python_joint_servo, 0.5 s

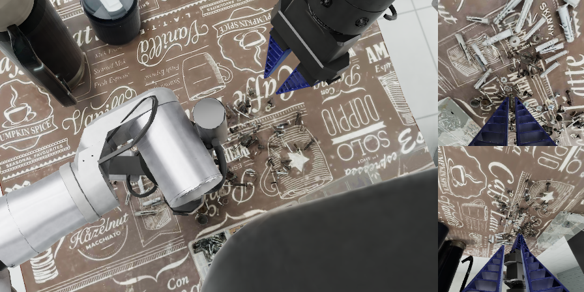R joints -44 -36 22 -90 -73 98 19, 350 -106 151, -14 38 -92, -94 -34 0, 27. L joints -48 30 -64 -101 48 86 -56, 265 42 21, 0 0 -100, 94 -34 0, 11. Camera 142 35 896, 18 -5 -98, -27 -96 0
right.servo_j([-0.771, -0.637, 0.385, -1.577, -1.280, 1.712, 0.331])
right.gripper.move(0.027)
left.servo_j([-0.844, 0.523, -1.125, -1.757, 0.832, 1.495, -0.972])
left.gripper.move(0.011)

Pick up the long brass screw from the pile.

right.gripper.move(0.026)
left.servo_j([-0.836, 0.515, -1.137, -1.725, 0.822, 1.470, -0.951])
